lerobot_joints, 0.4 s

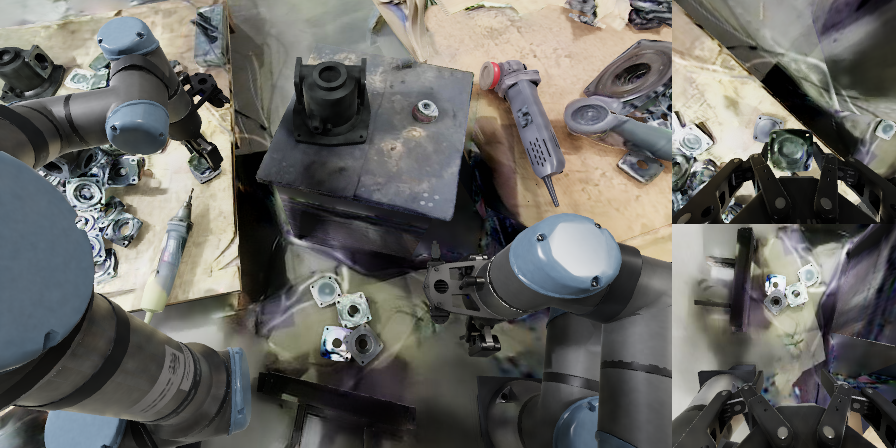R joints -17 -45 -146 -79 90 -17, 179 -200 260, -1 0 -100, 100 0 -1, 88. L joints -76 -100 -117 -53 90 50, 505 329 214, 0 -1 -100, -59 -81 0, 68. Camera 72 -1 871, 40 4 -92, 4 -100 -2
{"right_j1.pos": -16.7, "right_j2.pos": -45.3, "right_j3.pos": -145.5, "right_j4.pos": -79.4, "right_j5.pos": 90.2, "right_j6.pos": -16.9, "right_grip.pos": 100, "left_j1.pos": -75.8, "left_j2.pos": -100.1, "left_j3.pos": -117.1, "left_j4.pos": -52.9, "left_j5.pos": 89.9, "left_j6.pos": 49.8, "left_grip.pos": 78}

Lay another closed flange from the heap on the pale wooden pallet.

{"right_j1.pos": -16.7, "right_j2.pos": -45.3, "right_j3.pos": -145.5, "right_j4.pos": -79.4, "right_j5.pos": 90.2, "right_j6.pos": -16.9, "right_grip.pos": 100, "left_j1.pos": -73.5, "left_j2.pos": -118.2, "left_j3.pos": -100.1, "left_j4.pos": -51.8, "left_j5.pos": 89.9, "left_j6.pos": 46.5, "left_grip.pos": 50}
